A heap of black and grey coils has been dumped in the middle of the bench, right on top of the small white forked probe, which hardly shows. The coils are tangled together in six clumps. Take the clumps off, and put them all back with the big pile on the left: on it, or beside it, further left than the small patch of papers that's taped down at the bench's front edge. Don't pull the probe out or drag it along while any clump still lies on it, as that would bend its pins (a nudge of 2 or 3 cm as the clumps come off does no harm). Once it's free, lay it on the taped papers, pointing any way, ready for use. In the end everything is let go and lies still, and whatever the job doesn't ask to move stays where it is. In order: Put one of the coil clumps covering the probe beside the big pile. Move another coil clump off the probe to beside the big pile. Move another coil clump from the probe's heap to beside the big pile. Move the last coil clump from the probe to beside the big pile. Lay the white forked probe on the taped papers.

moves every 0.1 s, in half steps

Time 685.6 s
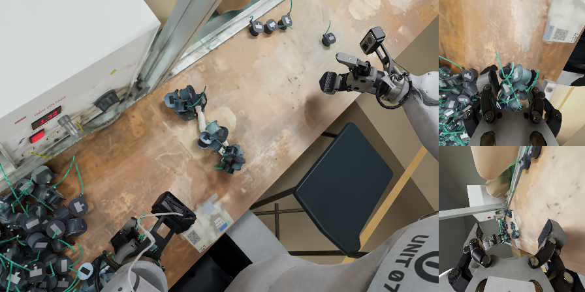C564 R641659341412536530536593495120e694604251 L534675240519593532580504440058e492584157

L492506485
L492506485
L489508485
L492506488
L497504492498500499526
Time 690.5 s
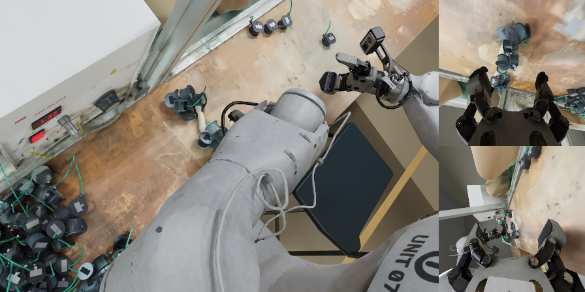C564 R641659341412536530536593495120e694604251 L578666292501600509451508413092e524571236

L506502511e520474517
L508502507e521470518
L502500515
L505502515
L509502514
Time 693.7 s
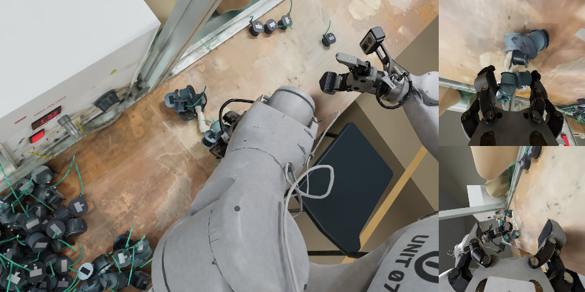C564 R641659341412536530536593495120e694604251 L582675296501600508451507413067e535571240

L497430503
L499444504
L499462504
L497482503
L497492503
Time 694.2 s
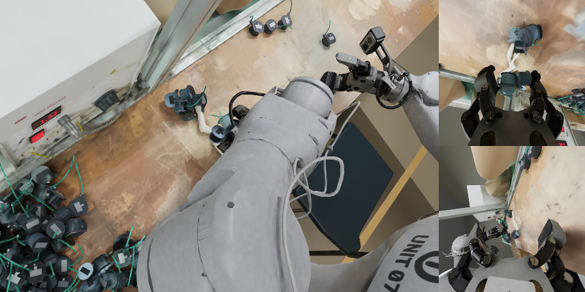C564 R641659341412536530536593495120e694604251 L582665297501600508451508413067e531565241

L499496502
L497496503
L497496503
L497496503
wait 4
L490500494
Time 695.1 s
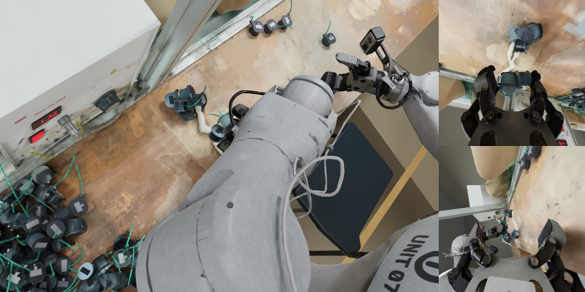C564 R641659341412536530536593495120e694604251 L581665297501600508451508413067e530565240

L478498486500498500490
L457498476502494501490
L446498468502492501490
L441500464500492500490e449472482
L441500461500492500490e454468483
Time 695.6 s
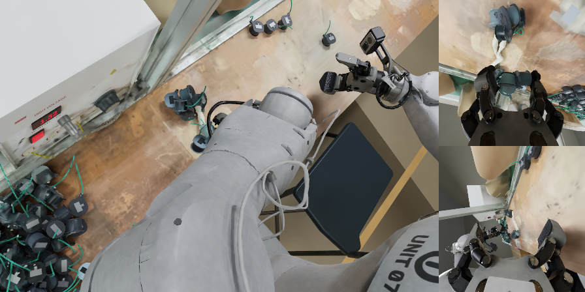C564 R641659341412536530536593495120e694604251 L570664290501600509456508410067e520562237

L437502463499494502490
L435506462499494502490
L440512463500492500490
L441514461500492500490
L441516461500492500490e464486474
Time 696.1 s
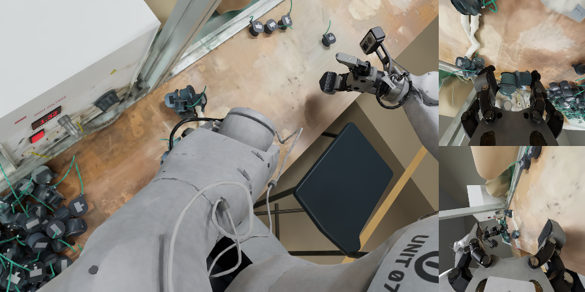C564 R641659341412536530536593495120e694604251 L554666281500600509462508408067e508558230

L441518461500492500490e467486474
L438520461499492502490
L438520461499492502490
L441520464500492500490
L442520463500492500490
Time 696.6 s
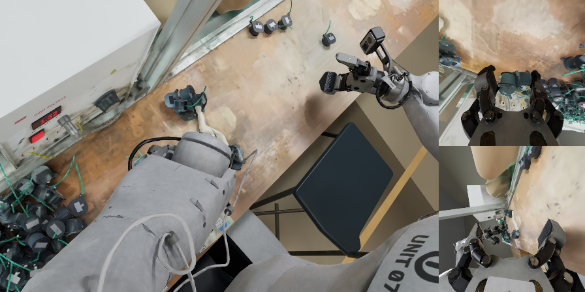C564 R641659341412536530536593495120e694604251 L539671272499600509468508405067e500556222

L441522461499492502490
L442522460499492502490
L450524456500492500490e470512458
L460524454498492499490e473516458
L481518467
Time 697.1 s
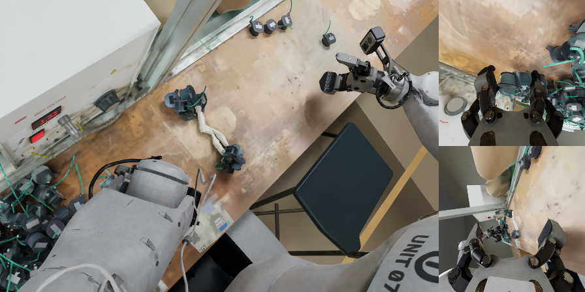C564 R641659341412536530536593495120e694604251 L527676263498600508475508404067e493558213

L495516472
L501518469
L499520462
L501512477
L503508481
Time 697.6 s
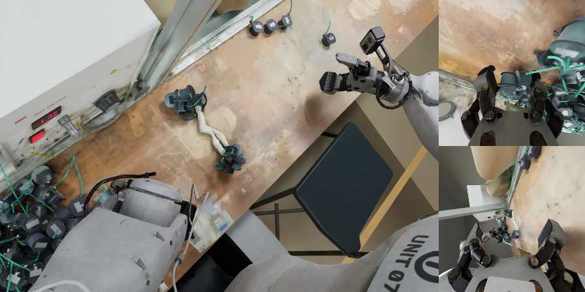C564 R641659341412536530536593495120e694604251 L526679257499600508475508403067e492559211

L502508483
L500510479
L502508483
L502506483
L502506483
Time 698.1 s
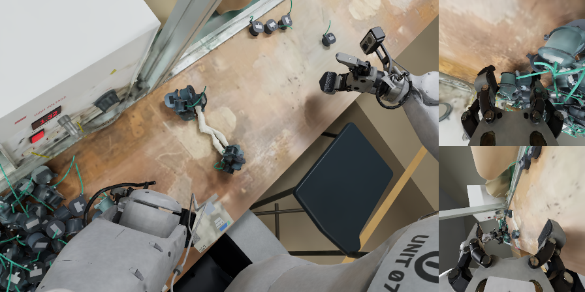C564 R641659341412536530536593495120e694604251 L526680253499600508475508404067e491560209

L500506482
L502504486
L502504491500500500526
L501502496500500500526
L501502496500500500523
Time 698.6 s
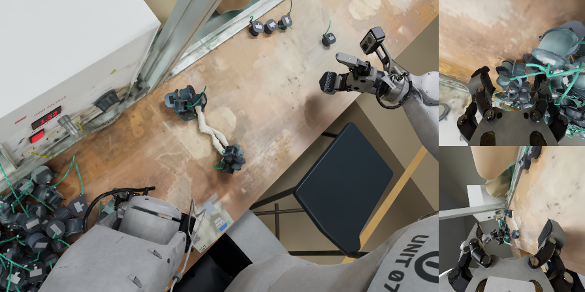C564 R641659341412536530536593495120e694604251 L526681252499600509475508404089e490560208

L501502496500500500506
L500502497
hold
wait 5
L501488498
L500474497
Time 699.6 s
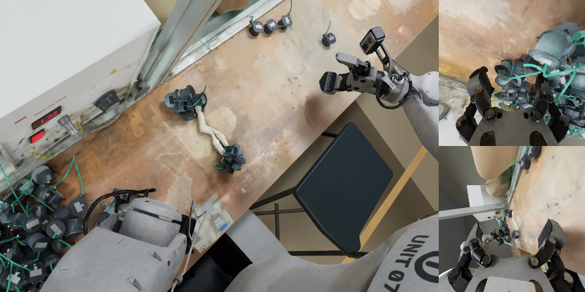C564 R641659341412536530536593495120e694604251 L527680251499600508475508403092e490559208

L501444496
L500420497
L513418519
L521428540
L532456557506502500500e507494517
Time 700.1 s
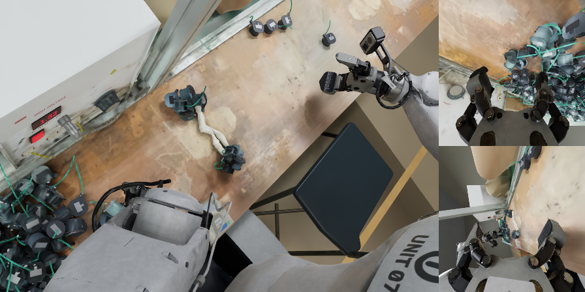C564 R641659341412536530536593495120e694604251 L529664254498600509476508403092e489550207

L534480564508502499500e514514526
L538496563
L537498567504500498500
L536500569506498500500
L535500566
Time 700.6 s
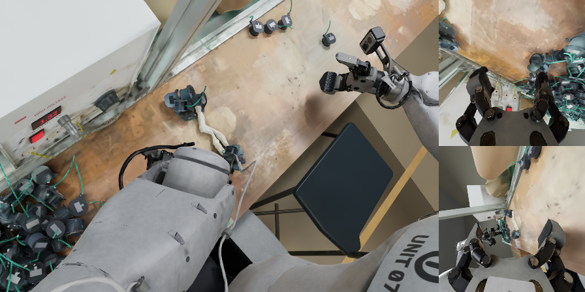C564 R641659341412536530536593495120e694604251 L537662270499599513477512404092e494553215

L538500566504500498505
L537498567506500500506e531524535
L537500564503500500505
L538500566504500498500
L537498567
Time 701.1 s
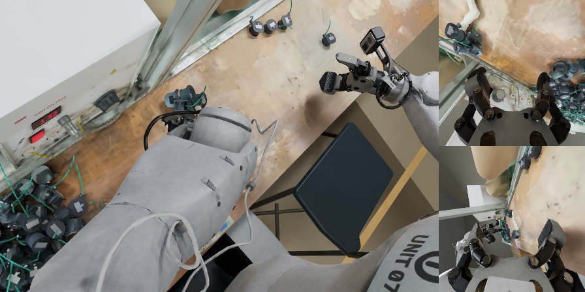C564 R641659341412536530536593495120e694604251 L545662286499599517477516404098e503558225

L537500564504500498500
L538500566506498500500
L537500564
L538502563503500500500
L536502559
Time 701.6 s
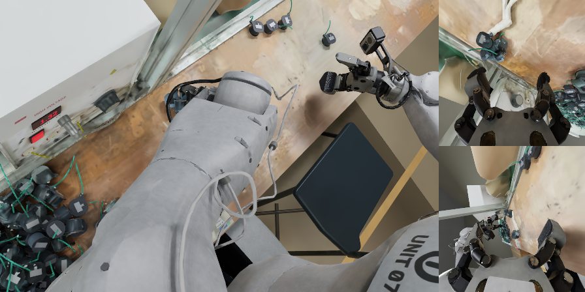C564 R641659341412536530536593495120e694604251 L554663302499598520478519404098e513562233

L525502538503500500500
L519502533
L519504530
L520504528
L517504523
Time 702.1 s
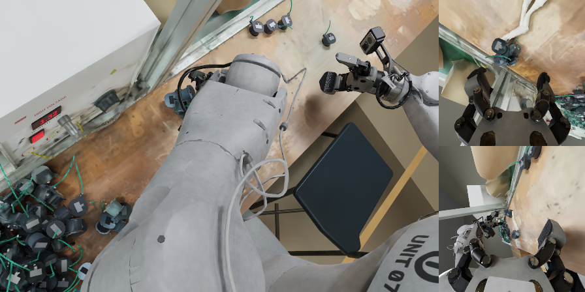C564 R641659341412536530536593495120e694604251 L558664309499598521478520404098e521565237

L513502519
L509502511
L508502509
L509502511
L511502512
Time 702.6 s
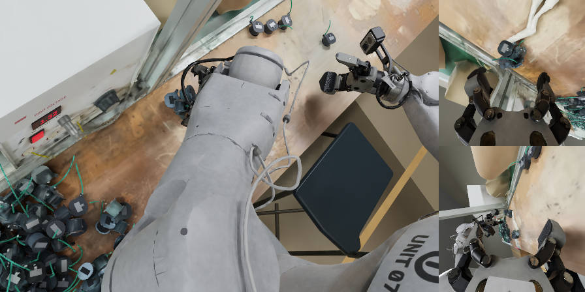C564 R641659341412536530536593495120e694604251 L560664313499598521479520404098e525566238

L511502512
L509502508
L507502504
L504500501
hold
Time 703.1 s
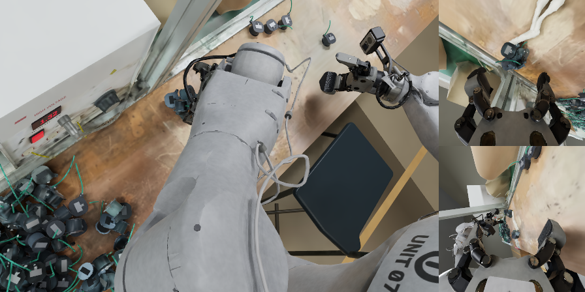C564 R641659341412536530536593495120e694604251 L561665314499598521478520404098e528567239

L504500498
L504500498
hold
L503510503
L502522504
L501544508
L499558513
L499556510
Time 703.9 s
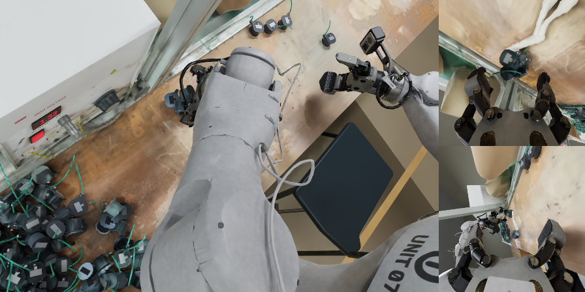C564 R641659341412536530536593495120e694604251 L561673316500598521478520405098e534573239

L496550510
L498536509
L499526504
L497514503500498500460
L499506502500498500460
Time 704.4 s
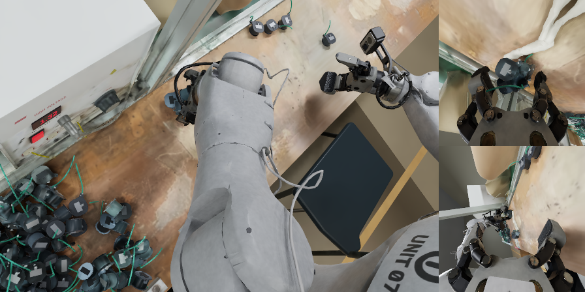C564 R641659341412536530536593495120e694604251 L561680318499598521478520404079e542578239

L499500502500500500460
L502500501501500498460
L502502501501500498460
L500502500500500500460
L501502498500500500460
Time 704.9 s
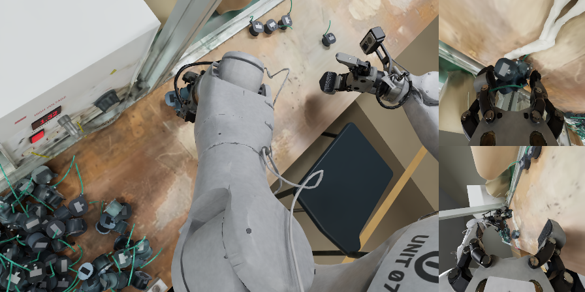C564 R641659341412536530536593495120e694604251 L561680318499598521478520405068e542578239

L501498498
L501494498
L500488500
L499482502
L495466503
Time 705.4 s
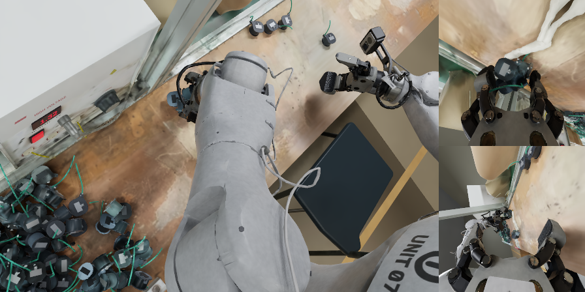C564 R641659341412536530536593495120e694604251 L562678317499598520478520404067e539577239

L495454503
L495444506
L498438506e459472498
L498450506e470480498
L500466506
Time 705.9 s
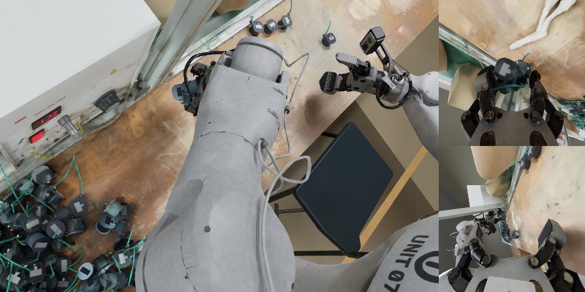C564 R641659341412536530536593495120e694604251 L562666317499598520478520404067e532571239

L499484502
L497492503
L497496503
L496496505
L496496505
L496496505
L497496503
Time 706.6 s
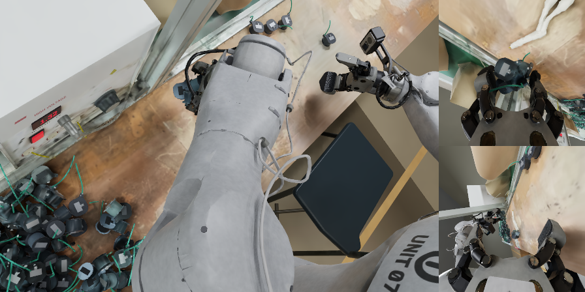C564 R641659341412536530536593495120e694604251 L561665318499598521478520405067e530570239

hold
hold
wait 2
L496500486
L494500473
L488502453
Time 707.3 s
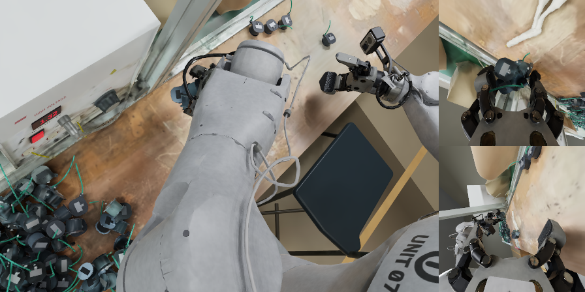C564 R641659341412536530536593495120e694604251 L560665314499598521478520405067e526569237

L483502437
L473504434
L468506437
L458510442
L453512445e450480469
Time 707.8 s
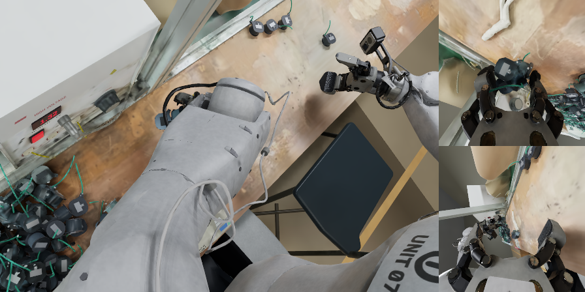C564 R641659341412536530536593495120e694604251 L552666299499598521478520405067e511567230

L447512451e454480470
L443514453
L442516454
L443516453
L445514454
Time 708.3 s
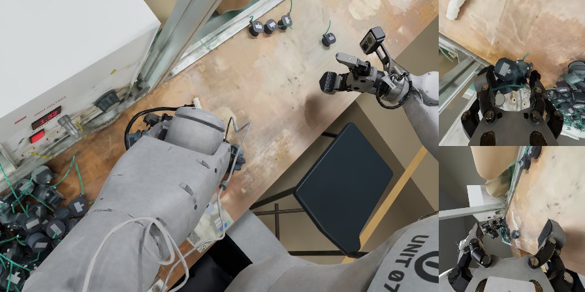C564 R641659341412536530536593495120e694604251 L537670288499598521478520405067e501564221

L443514453
L447516454
L450518456
L471512472
L477514477e487510475
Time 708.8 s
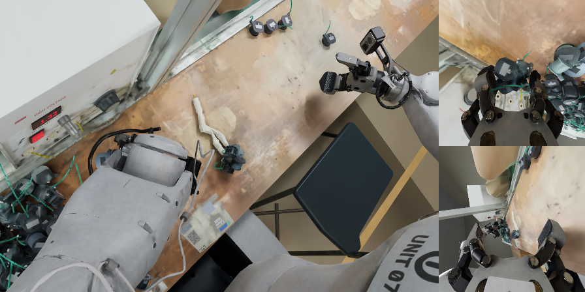C564 R641659341412536530536593495120e694604251 L526673279499598521478520405067e494562213

L480516477e487512475
L477520472
L490514484
L493510486
L492510485
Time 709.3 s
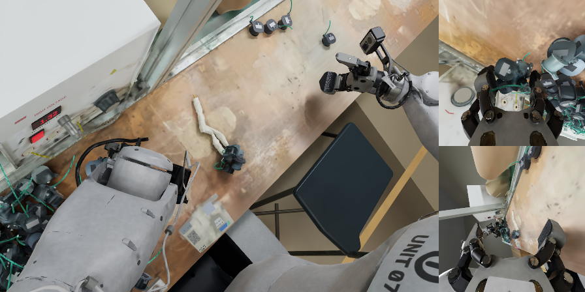C564 R641659341412536530536593495120e694604251 L522676275499598521478520405067e492564209

L489510482
L493508486
L495506488
L495506485
L495506485
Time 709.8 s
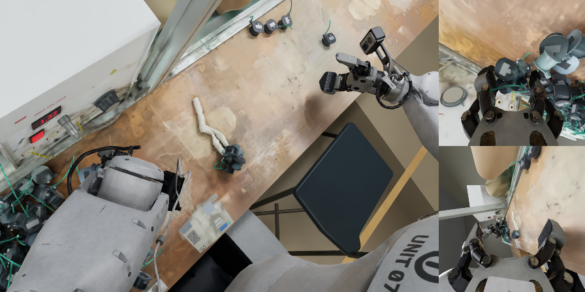C564 R641659341412536530536593495120e694604251 L519677272499598521478520405067e491564207

L496506489
L500504494500500497526
L501502496500500497526
L500502497500498500523
L500502497500498500506
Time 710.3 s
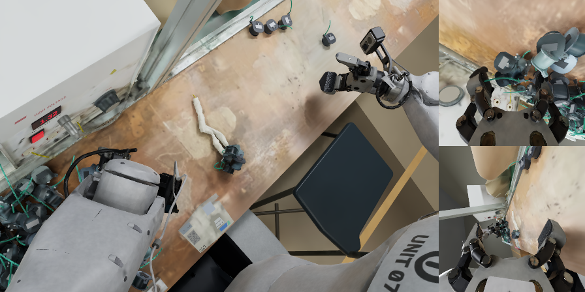C564 R641659341412536530536593495120e694604251 L519677271499598521478520405092e490564206

L503502497
L503502497
L503502497
hold
hold
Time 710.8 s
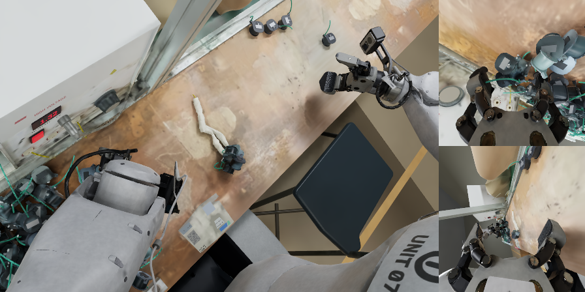C564 R641659341412536530536593495120e694604251 L519678271500598521479520404092e490563206

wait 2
L500488497
L500476494
L501446490
L505424488
L521432497500494500500
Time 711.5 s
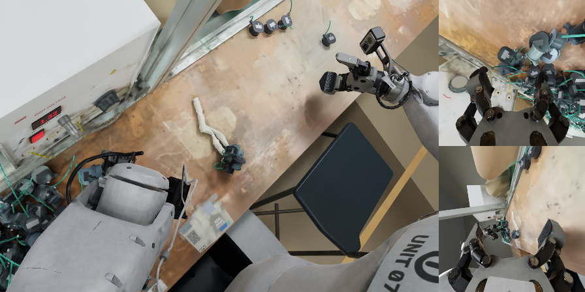C564 R641659341412536530536593495120e694604251 L520667268499598520480520404092e487558203

L534450503500486500500
L537472506498476499500
L535486509498470496500
L542496513498466496500e512536513
L549500514498466496500e517542520
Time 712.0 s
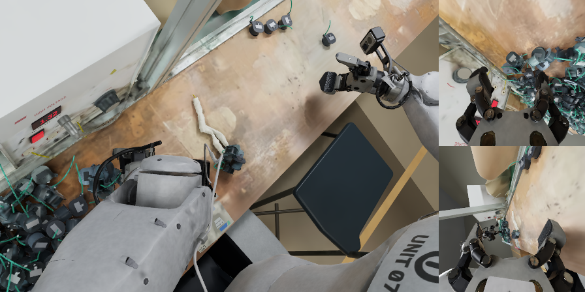C564 R641659341412536530536593495120e694604251 L528662269496598517507518402092e489560205

L558502516497466495500
L554502518495466496500
L554500518498466496500
L552502517498466496500
L553502515497464497500
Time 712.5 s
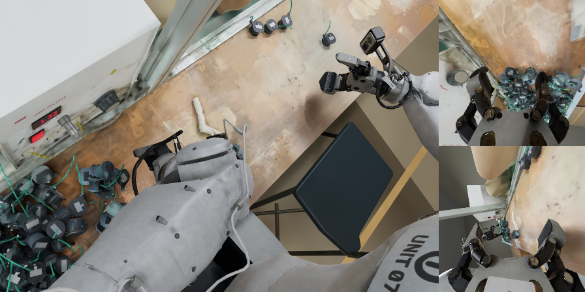C564 R641659341412536530536593495120e694604251 L540663272494599513539514409092e495569212

L555502516497464497500
L555502516497466495500
L553502515497466495500
L552502517498464496500
L555502516498464496500
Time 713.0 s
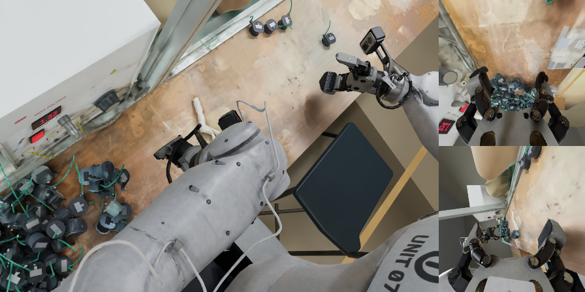C564 R641659341412536530536593495120e694604251 L552664274493599508567510427092e504576219

L553502515497464497500
L553500515495464496500
L556500515497466495500e542502537
L555502516498464496500e542496537
L545500518498466499496
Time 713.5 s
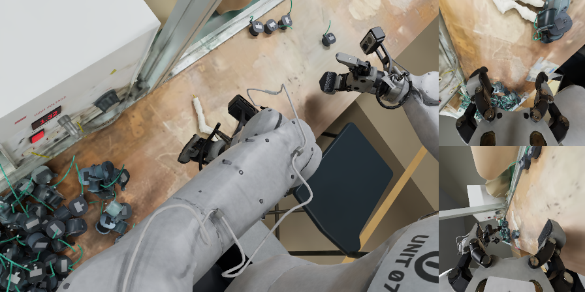C564 R641659341412536530536593495120e694604251 L565664277495600502588506453092e514579226

L542502516497466497500
L538502512497464497500
L533502508497464497500e529500518
L542502510497476497500e535496523
L546504517500488500500
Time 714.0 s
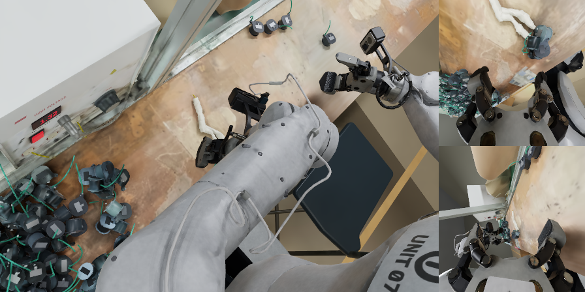C564 R641659341412536530536593495120e694604251 L574665279497600498598503479089e522581231

L535502512
L532504506
L532504509
L536504508e531492516
L526506507e524490515
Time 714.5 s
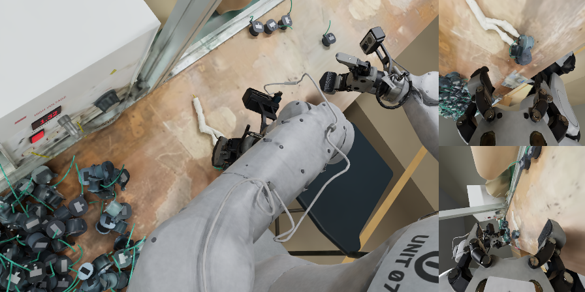C564 R641659341412536530536593495120e694604251 L583666280498600498598502480089e530582234

L515504510
L510500506
L512500505
L513502503
L516504503
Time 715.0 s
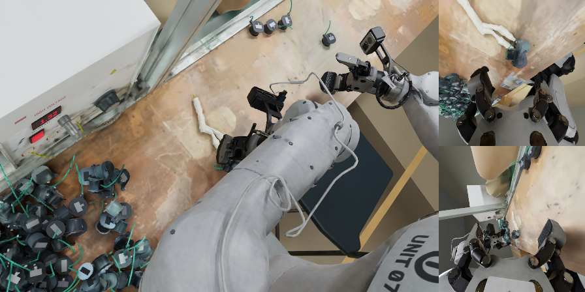C564 R641659341412536530536593495120e694604251 L585667281497600498598502480089e533581235

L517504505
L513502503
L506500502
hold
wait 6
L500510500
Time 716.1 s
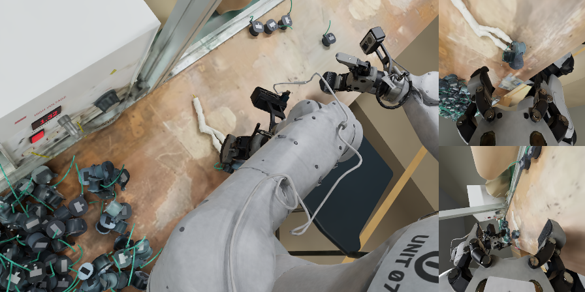C564 R641659341412536530536593495120e694604251 L587667282497600499598502480089e535582235

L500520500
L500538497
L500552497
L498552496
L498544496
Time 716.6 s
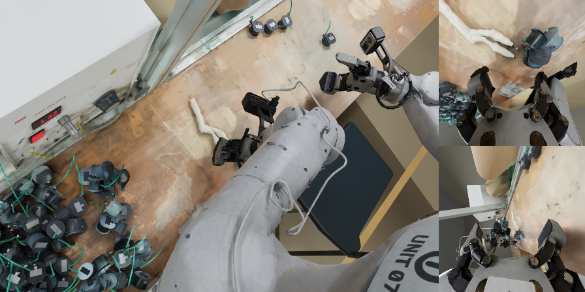C564 R641659341412536530536593495120e694604251 L587677282497600499598503480089e538586234

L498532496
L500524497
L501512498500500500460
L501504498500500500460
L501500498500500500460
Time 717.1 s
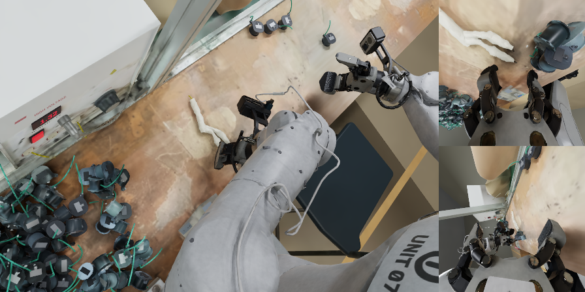C564 R641659341412536530536593495120e694604251 L586681282497600499598503480051e540588233

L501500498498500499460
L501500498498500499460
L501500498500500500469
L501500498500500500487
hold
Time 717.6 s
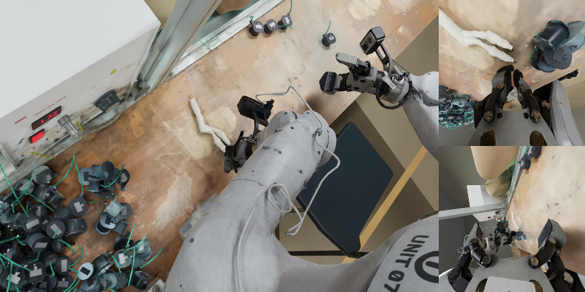C564 R641659341412536530536593495120e694604251 L587681282497600499598502480000e540588233

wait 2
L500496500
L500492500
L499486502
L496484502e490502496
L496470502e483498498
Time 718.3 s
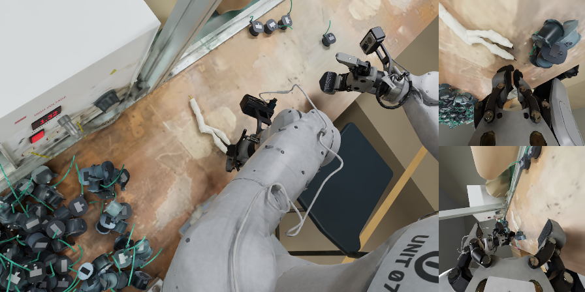C564 R641659341412536530536593495120e694604251 L587678281497600498598503479000e539587233

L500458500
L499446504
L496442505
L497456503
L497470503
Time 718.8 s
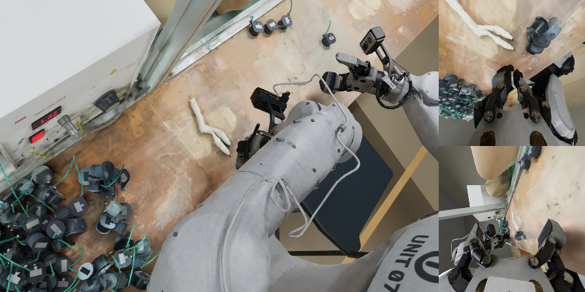C564 R641659341412536530536593495120e694604251 L587667281497600498598502479000e535583234

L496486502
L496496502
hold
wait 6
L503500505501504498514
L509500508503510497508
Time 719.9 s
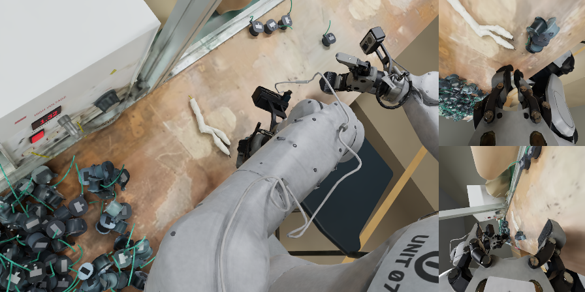C564 R641659341412536530536593495120e694604251 L587666282498600499597502478006e534583235

L515500513508522494519
L522502517511530491512
L524504515509532492524
L521504516509532492517
L522502517511532491525
